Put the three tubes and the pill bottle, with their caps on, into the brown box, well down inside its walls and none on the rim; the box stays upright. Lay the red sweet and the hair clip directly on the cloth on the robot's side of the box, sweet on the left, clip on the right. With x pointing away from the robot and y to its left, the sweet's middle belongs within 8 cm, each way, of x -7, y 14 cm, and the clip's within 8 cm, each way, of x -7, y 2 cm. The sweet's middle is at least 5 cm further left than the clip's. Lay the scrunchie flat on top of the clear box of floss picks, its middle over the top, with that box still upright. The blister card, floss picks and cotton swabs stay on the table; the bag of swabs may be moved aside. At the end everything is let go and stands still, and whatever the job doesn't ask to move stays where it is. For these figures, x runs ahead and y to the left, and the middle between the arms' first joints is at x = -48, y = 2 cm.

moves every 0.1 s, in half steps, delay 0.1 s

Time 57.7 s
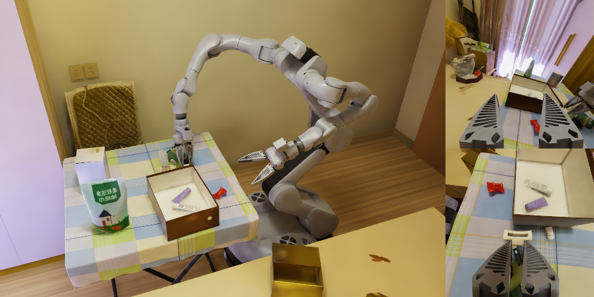C535 R456807658507595469409493459031e489688748 L525766589411534470459470586119e674718657

R562494529
R561496527
R560500505
R564504487
R563504481
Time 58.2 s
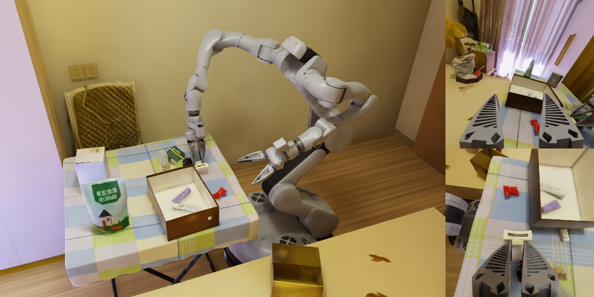C535 R471806662506595469409493459031e493687757 L525766589411534470459470586119e674718657

R557510466
R550514458e489526472
R544516464e491530471
R538520481
R530518483
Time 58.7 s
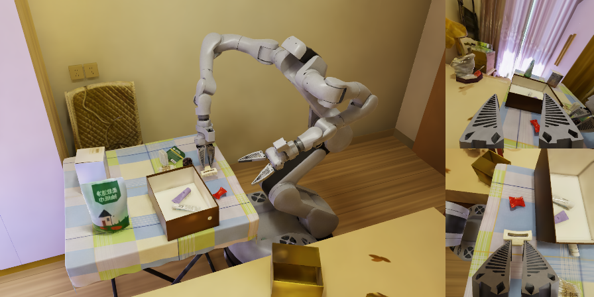C535 R482808653506595469409492460031e491690753 L525766589411534470459470586119e674718657

R522518483
R520516486
R515514489
R509514495
R504516500
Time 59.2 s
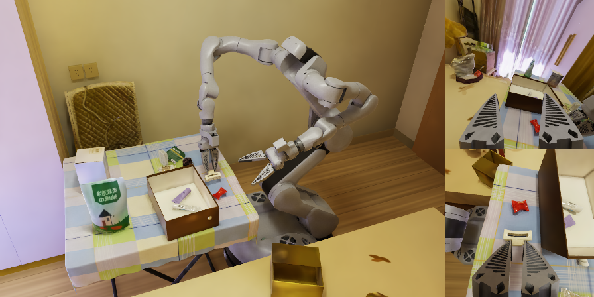C535 R487811649506595469409493459031e490693748 L525766589411534470459470586119e674718657

R501514502
R501514502
R501514502
R501514502
R501512502
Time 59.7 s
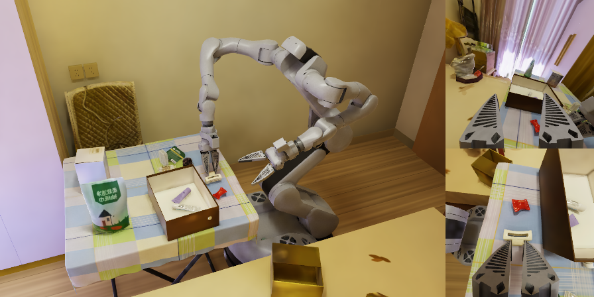C535 R487813649507595469409493459031e489694748 L525766589411534470459470586119e674718657

R499508503500500500521
R499506503500500500521
R499504503500500500513
R499504503
R500504504
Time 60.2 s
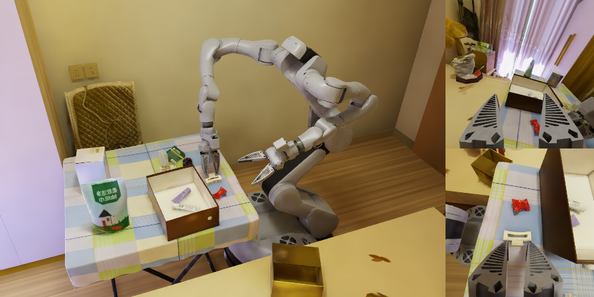C535 R487814649506595469409493459050e489695748 L525766589411534470459470586119e674718657

R499504503
hold
hold
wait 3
R495474507
R489446513503498501500
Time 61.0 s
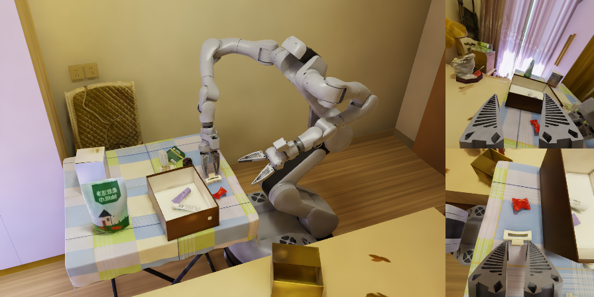C535 R487814649507595469409493459050e490694748 L525766589411534470459470586119e674718657

R463446521504492503500
R443460525505486502500
R436470525505486502500
R434482521505484504495
R432492522506480503495e498500492
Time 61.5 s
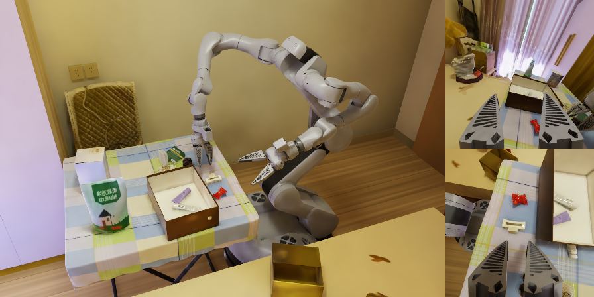C535 R477806656509596474414495450050e490687750 L525766589411534470459470586119e674718657

R437496522507482501494e496506489
R443504521507484501490
R447508521505482502490
R454506517505484502500
R464506513504488500500
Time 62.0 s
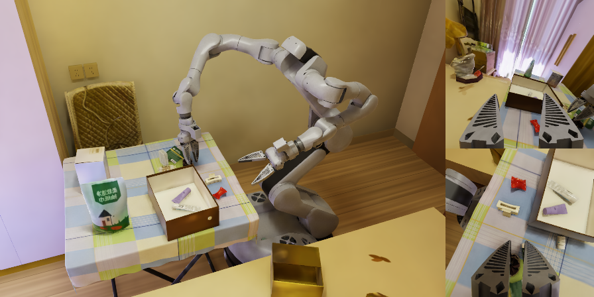C535 R462806662511598482423497436035e489688746 L525766589411534470459470586119e674718657

R481502506502494499500
R485504506503494501495
R483504507503494501495
R483504507502494499500
R485502506502494499500
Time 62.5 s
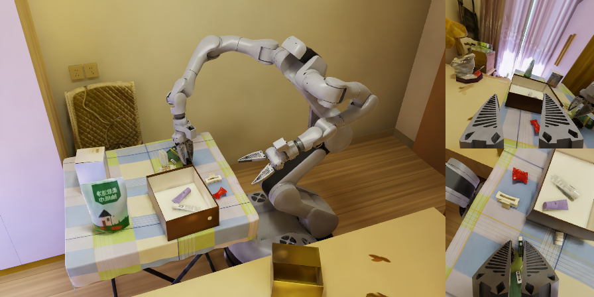C535 R456807665512598485427499431030e488689743 L525766589411534470459470586119e674718657

R489502504
R492502502503496501500
R492502502
R491500500
R492500502500496500500
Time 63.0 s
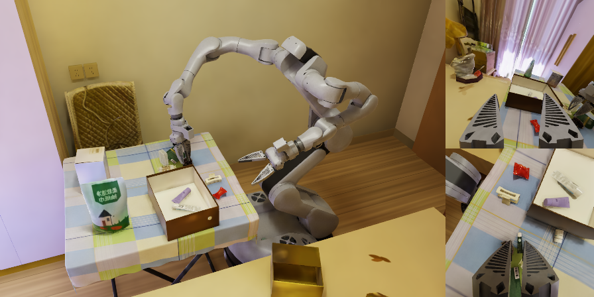C535 R453807666512598487430500429030e488690741 L525766589411534470459470586119e674718657

R494500501
hold
hold
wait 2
R502524495500496500500
R501544493500494500500
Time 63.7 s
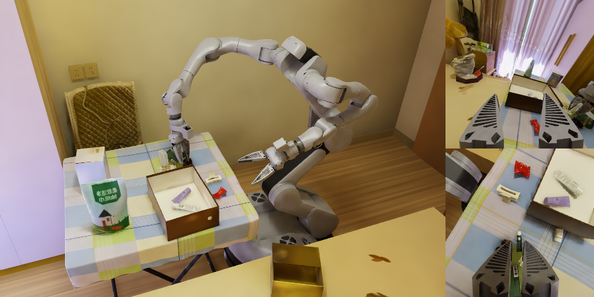C535 R452808667512598488431500427030e488691741 L525766589411534470459470586119e674718657

R502546492500494500500
R503530494
R503524494
R502522495
R503520494
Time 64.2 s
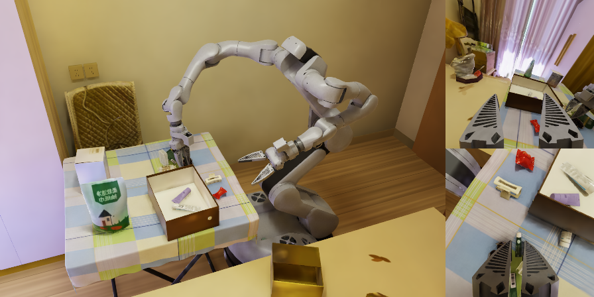C535 R452817666513599489433500425030e488697737 L525766589411534470459470586119e674718657

R502518495
R500512496
R500510496
R502508495
R502508495
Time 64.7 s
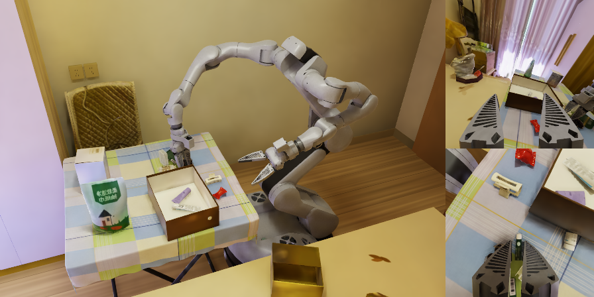C535 R453821665513599489434500425030e488699736 L525766589411534470459470586119e674718657

R500510496
R500510496
R500506496
R498500497500498500495
R498498497500498500495
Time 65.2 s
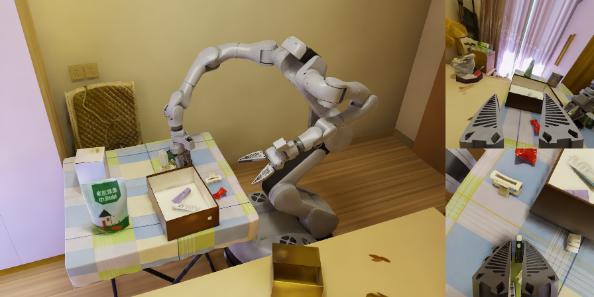C535 R453823665513599489434500425029e488700736 L525766589411534470459470586119e674718657

R500498496500500500490
R501500497500500500490
R501500497500500500490
R501500497500500500492
R500500500500500500493
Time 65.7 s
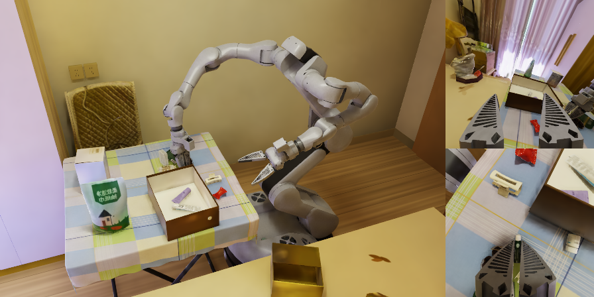C535 R453823665513599489434500425015e488701735 L525766589411534470459470586119e674718657

R500500500500500500495
R500500500500500500495
R500500500500500500505
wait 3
R497468499498502501500
R493438499
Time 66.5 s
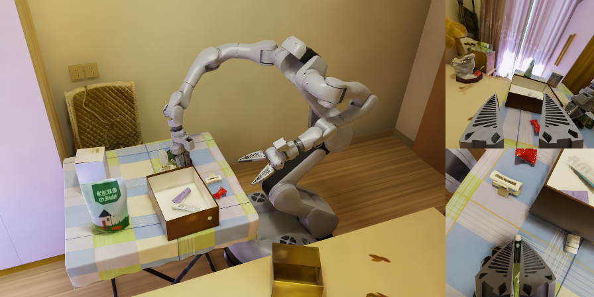C535 R453822665513599489434500425014e488699736 L525766589411534470459470586119e674718657

R479408482493512504500
R471396466489520509500
R468394456488522511500
R469396449488522511500e501466518
R472410433487522510500e500480500
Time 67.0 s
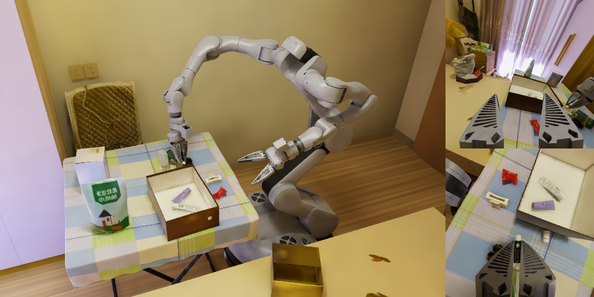C535 R448800657506598480425491434014e487689740 L525766589411534470459470586119e674718657

R479432429489524509500
R487454425491520508500
R494470428492514507500
R497480430494512506500
R501492461497506502500
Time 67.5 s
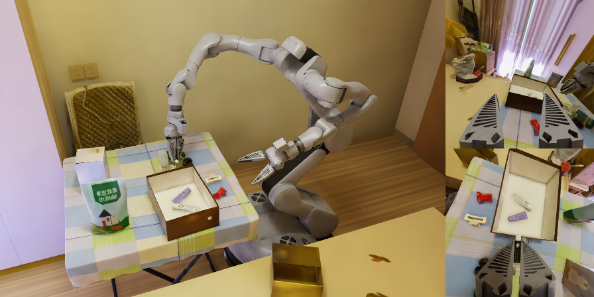C535 R444786638494596471416480449014e486686735 L525766589411534470459470586119e674718657

R500500459497508502500e499520470
R496502440495512503500
R498508432496512505500
R502506460497508502500
R498518460495510503500
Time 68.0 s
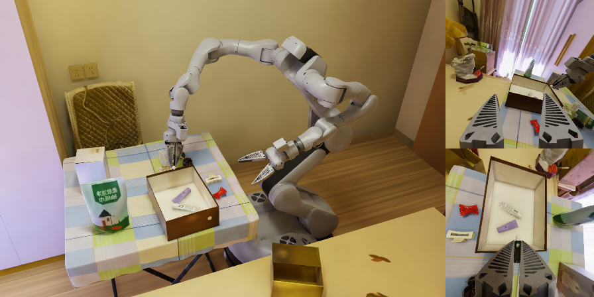C535 R443785625488594468413474458014e486690726 L525766589411534470459470586119e674718657

R488530447492516507500
R492538440492518507500
R489552456491518505500
R486566471491518505500
R486574480491520505500e520578482
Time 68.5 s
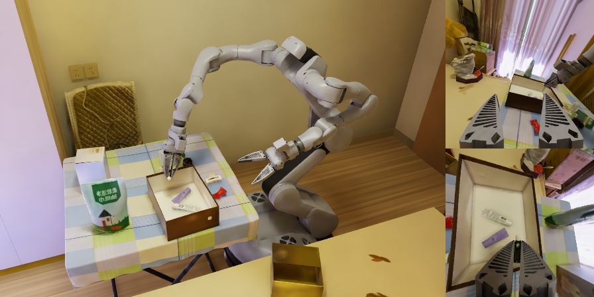C535 R438792612476590463410465473014e488699718 L525766589411534470459470586119e674718657

R487576485491520505500e523580485
R486580496493516504500
R487568498495514503500
R490546494495510503500
R496536493497506502500
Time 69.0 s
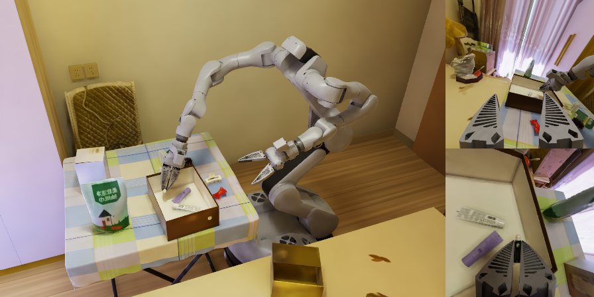C535 R433808609466586461409459489014e493714714 L525766589411534470459470586119e674718657

R497532495497506502500
R497526495
R498522497498502501500
R496518497
R499516498
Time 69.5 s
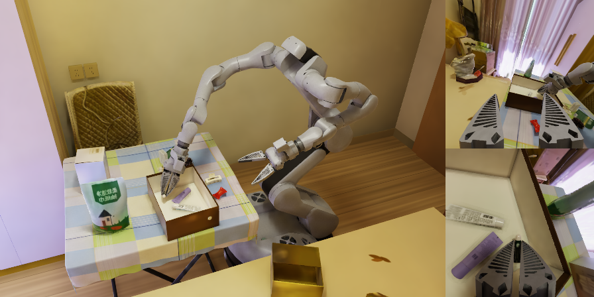C535 R432815608464584460410458494014e495720713 L525766589411534470459470586119e674718657

R499512498
R499512498
R497512499
R498512501
R500510500
